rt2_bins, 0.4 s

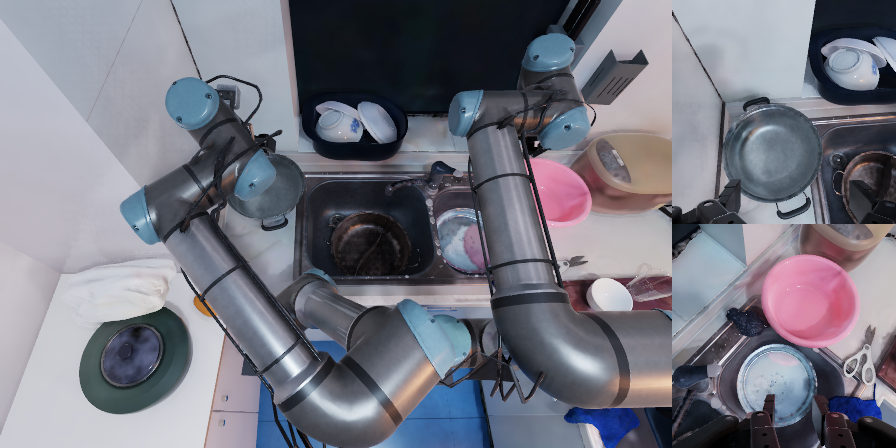R 434 -399 334, 11 -29 -95, -74 -66 12, 35. L 374 264 366, 47 -2 -88, -3 -100 1, 88. Camera -168 42 1004, 48 1 -87, 4 -100 1

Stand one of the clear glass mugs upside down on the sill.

0 94 53 98 123 127 42 151 128 128 128 128 128 128 0
